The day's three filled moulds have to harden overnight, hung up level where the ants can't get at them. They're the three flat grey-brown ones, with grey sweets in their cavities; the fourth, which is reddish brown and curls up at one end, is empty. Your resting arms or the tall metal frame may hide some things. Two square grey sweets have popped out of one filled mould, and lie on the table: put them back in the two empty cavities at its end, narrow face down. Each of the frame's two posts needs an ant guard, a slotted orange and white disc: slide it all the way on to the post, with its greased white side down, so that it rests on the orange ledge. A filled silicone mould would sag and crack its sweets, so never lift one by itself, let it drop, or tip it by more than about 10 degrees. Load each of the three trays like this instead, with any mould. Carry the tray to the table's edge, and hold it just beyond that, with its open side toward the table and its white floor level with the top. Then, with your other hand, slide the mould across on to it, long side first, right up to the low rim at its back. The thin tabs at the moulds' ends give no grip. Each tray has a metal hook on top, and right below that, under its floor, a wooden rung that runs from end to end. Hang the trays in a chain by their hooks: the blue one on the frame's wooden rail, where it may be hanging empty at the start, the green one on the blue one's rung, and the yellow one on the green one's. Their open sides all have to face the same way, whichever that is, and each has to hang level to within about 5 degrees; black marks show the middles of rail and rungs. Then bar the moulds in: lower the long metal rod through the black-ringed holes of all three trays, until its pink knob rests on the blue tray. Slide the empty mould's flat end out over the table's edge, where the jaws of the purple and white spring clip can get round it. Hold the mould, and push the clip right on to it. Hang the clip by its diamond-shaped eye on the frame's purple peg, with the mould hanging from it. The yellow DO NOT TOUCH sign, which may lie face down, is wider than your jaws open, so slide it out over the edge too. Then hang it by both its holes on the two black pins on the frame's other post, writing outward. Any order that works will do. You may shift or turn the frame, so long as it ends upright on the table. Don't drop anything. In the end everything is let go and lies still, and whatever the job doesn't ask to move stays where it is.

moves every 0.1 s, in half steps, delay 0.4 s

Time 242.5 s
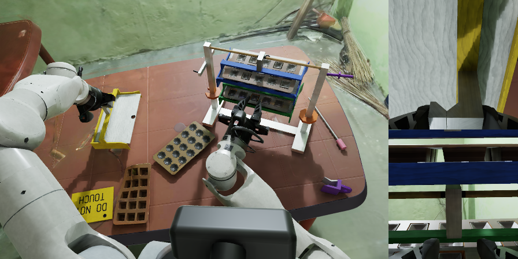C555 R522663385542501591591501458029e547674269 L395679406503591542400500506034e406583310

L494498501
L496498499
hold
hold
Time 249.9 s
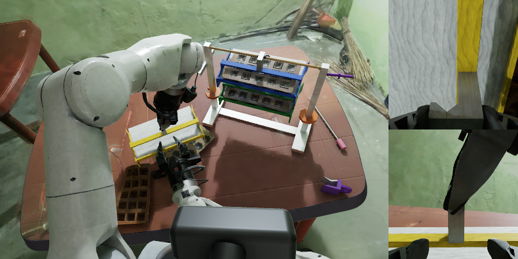C555 R453676362465503594594500535043e544675263 L448671373461591485534499406034e445573320

R495500517
R497500515
R499500514
R498500513
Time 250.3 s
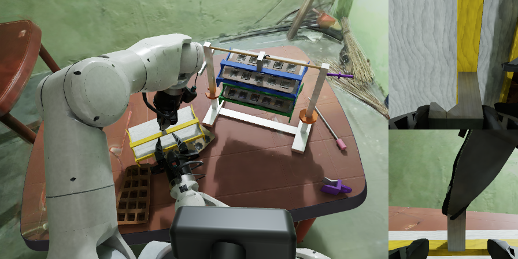C555 R452676365465504594594500535043e541675264 L448671373461591485534499406034e445573320

R496500511
R498500511
R498500511
R498500511
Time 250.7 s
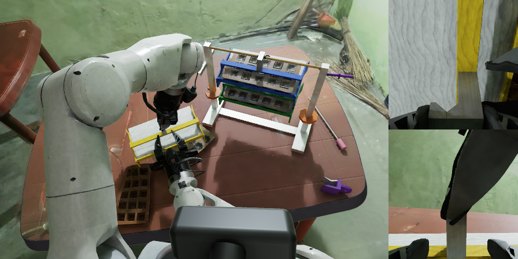C555 R451676368465504594594500535043e540674266 L448671373461591485534499406034e445573320

R497500509
R500500510
R500500510
R500500510
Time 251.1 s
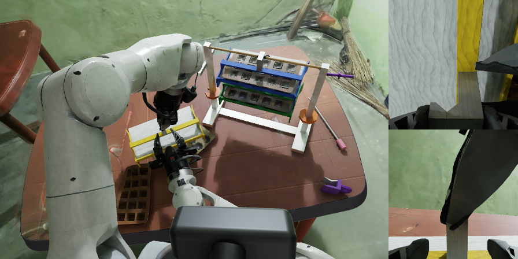C555 R450676369466504594594500535043e539674267 L448671373461591485534499406034e445573320

R499500506
R499500506
R497500509
R499500506
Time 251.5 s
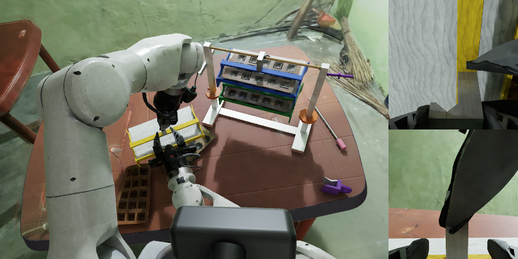C555 R450676371466504594594500535043e538673268 L448671373461591485534499406034e445573320

R499500506
R499500508
R499498506
R501498504500500502460
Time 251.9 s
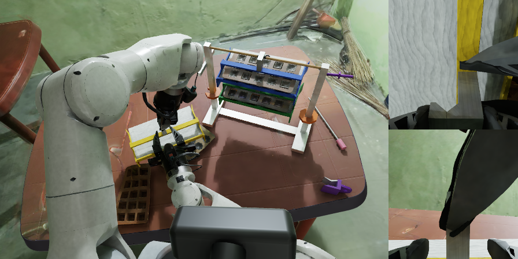C555 R449676372466504594594500535043e538673269 L448671373461591485534499406034e445573320

R500500502500500502460
R503502504500502500470
R500502502500500498487
R500502502500500498487
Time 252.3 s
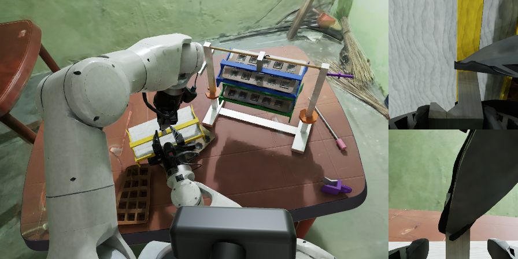C555 R449676373465503594594500535037e537673269 L448671373461591485534499406034e445573320

R500502502500500500487
hold
hold
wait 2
L500500500500500500528
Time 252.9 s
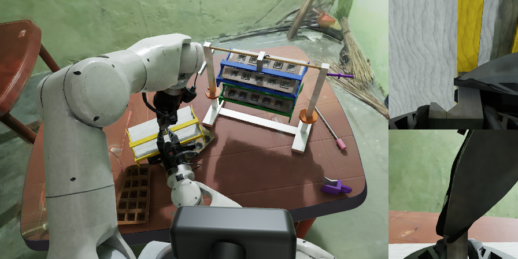C555 R449676373466503594594500534014e537673269 L447671373460591485534500406034e445573320

L500500500498500500528
L500500500500500500523
R500496500 L496502503500502502505
R500496500 L496502501
R500496500 L496502503
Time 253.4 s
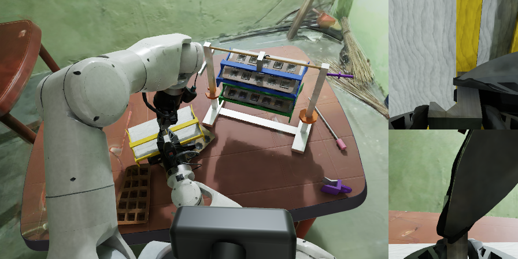C555 R449676373465503594594500535014e537673269 L448671373461591485534499406046e445573320

R500496500 L496502503
R500496500 L501490504
L505480505
L508472509
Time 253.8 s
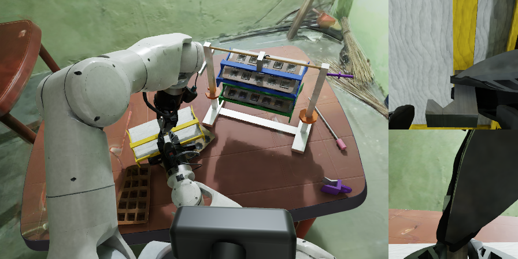C555 R449677373465503594594500535014e537673269 L448671373461591485534499406060e446573320

L505472507e534482488
L506472509e540480487
L504470511
L503476508
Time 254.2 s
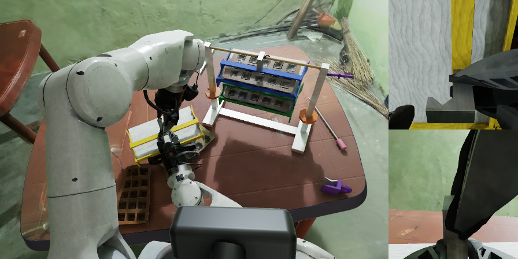C555 R449677373465503594594500535014e537673269 L449668373461591484534498406060e447572319

L501488506
L497496505e514498497
L496500503e512498498
L495498505
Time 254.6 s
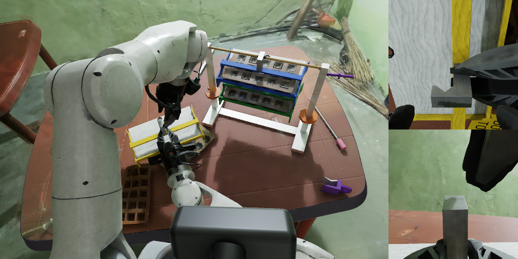C555 R449676373466503594594500534014e537673269 L452663374461591484534498406060e453569317

L495500505
L495500505
L494500503
L494500503
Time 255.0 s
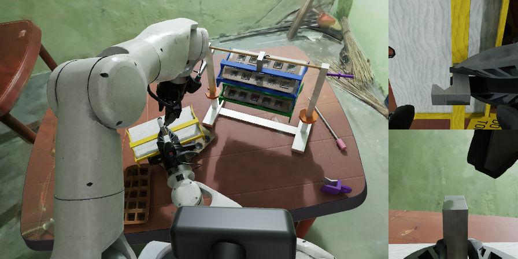C555 R449676373466503594594500534014e537673269 L452662374461591484534498406060e454569317

L496500503
L496500503
L494500503
L494500503
L496500503
R512506498e505504493 L496500503
R544520494499504504490e524510475 L494500503
R589540484497508509490e552518450 L494500503
R627550471497508509490e575520421 L496500503
R657548455501508508490e595514397 L496500503
R675534436507508507490e608500381 L494500503
R676512415511504502490e619478373 L494500503
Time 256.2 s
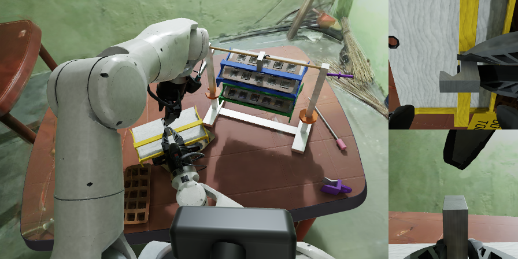C555 R455678372467502594594503533014e541674265 L452662374461591484533498406060e454569317

R659482400515498495490e621454374 L496498503
R630450389521490490490e619432383 L496498503
R591428384523480490490e612416400 L496500503
R552416385523472490490e602406423 L496500503
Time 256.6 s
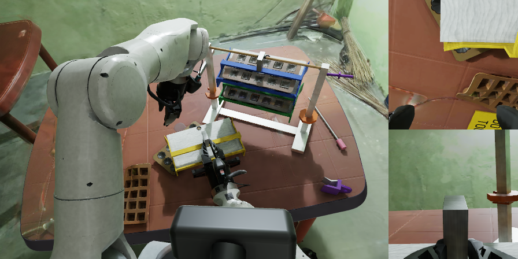C555 R487685362472496596596507528014e560675245 L452662374461591484533498406060e454569317

R519412391521470490490e586408446 L496500503
R495420405517470491490e569418465 L496500503
R484436426513474496490e550436483 L496500503
R490462455508484497490e529460493 L496500503
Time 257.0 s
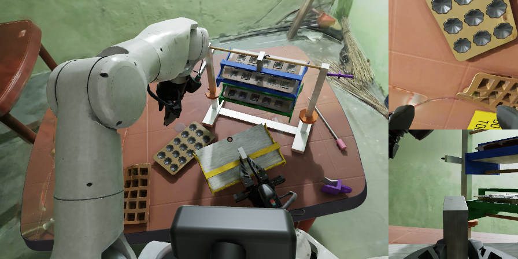C555 R510673340462483591592496538014e583662224 L452662374461591485533498406060e454569317

R494488481502492498490e511482496 L496502501
R499500494
hold
hold
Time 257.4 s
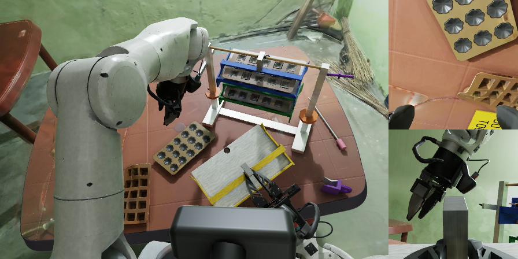C555 R510658323445475579583486554014e596647217 L452662374461591485533499406060e454569317

hold
hold
R502506500498502502490e494502491
R509514494495504505490e476506470
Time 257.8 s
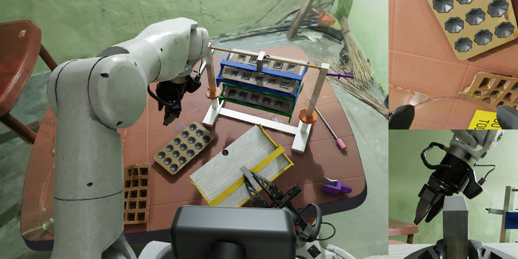C555 R510657321443475578582486555014e597646216 L452662374460591485533499406060e454569317

R520530486491510508490e453504442
R535548477486516511490e432498417
R548568465481520509490e411482400
R564582450476526504490e397462393
R575596429471528499490e389438394
R577600409468526494490e387422407
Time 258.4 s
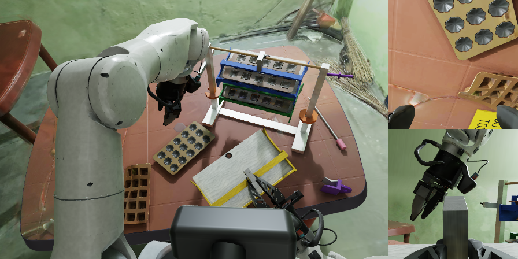C555 R512661319447475581585491552014e590646208 L452662374460591485533499406060e454569317

R574596395468526490490e393412426
R566580392470522489490e407416448
R548560406474516491490e427430467
R532536439482510493490e456456484
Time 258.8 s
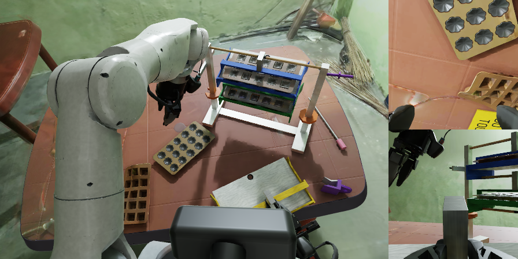C555 R524676308462488592592501538014e570638189 L452662374460591485533499406060e454569317

R511514474493504497490e483482495
R503504493
hold
hold
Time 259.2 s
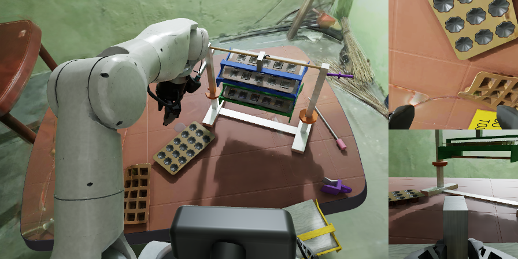C555 R536690289474507596597500526014e553623178 L451662374460591485533499406060e454569317

hold
hold
R506512501502504500490e494512503
R516536497506512501490e477538508
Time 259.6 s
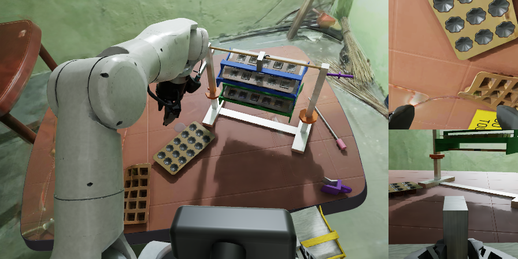C555 R537692287475509596597500525014e551622178 L451662374460591485533499406060e454569317

R517556495509516504490e464558517
R512552498507514505490e468552516
R504526501503506504490e485526509
R500506500
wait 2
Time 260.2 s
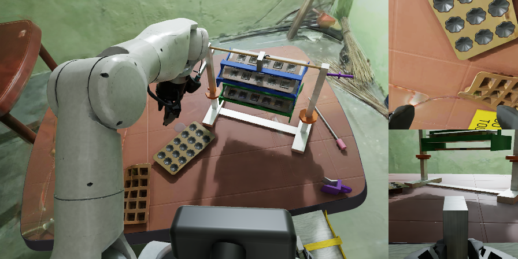C555 R540699286483504598599500517014e547628179 L451662374460591485533499406060e454569317

hold
L498504502500502500500e496502501
L495514507497512496500e487506504
L494528509492524491500e471512509
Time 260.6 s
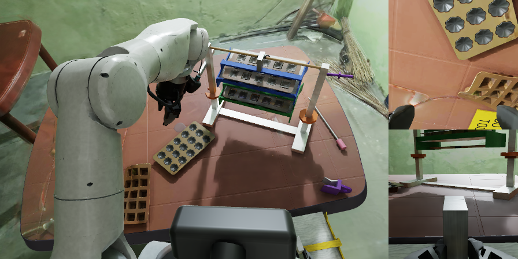C555 R540701286485503599599501515014e546631181 L451662374460591485533499406060e454569317

L492542514489536486500e458520514
L495552515489544482500e446526516
L497558517490550477500e438532515
L501560516489554474500e433538512
L503558514491556473500e428542509
